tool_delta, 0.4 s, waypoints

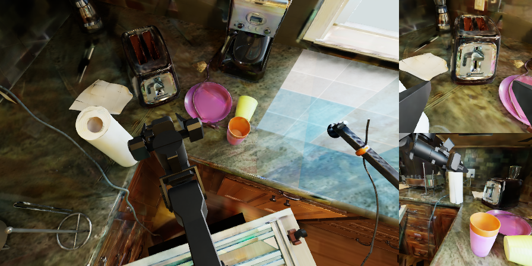R -104 535 261, -33 36 87, 94 0 35, 85. Camera 758, 0 92 39, 100 0 0

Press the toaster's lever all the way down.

R515561638489494504501
